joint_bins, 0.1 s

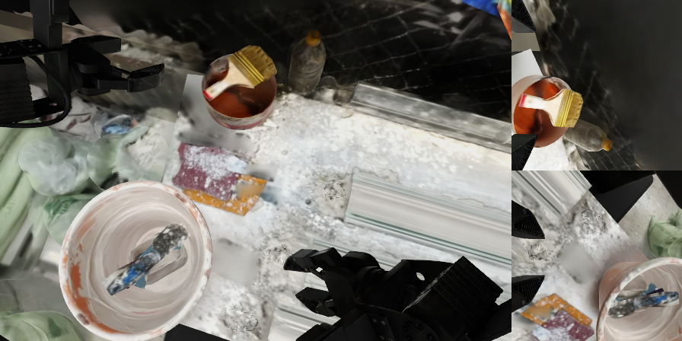R joints -94 -71 83 -160 -33 41 56, 222 -52 221, -5 45 -89, 74 62 27, 45. L joints -17 72 1 -117 95 55 14, 529 313 254, 75 -34 -57, -34 -93 10, 108. Camera 208 12 766, 29 8 -95, 27 -96 0

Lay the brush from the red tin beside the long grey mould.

128 128 128 128 128 128 128 107 115 117 113 135 112 134 120 255
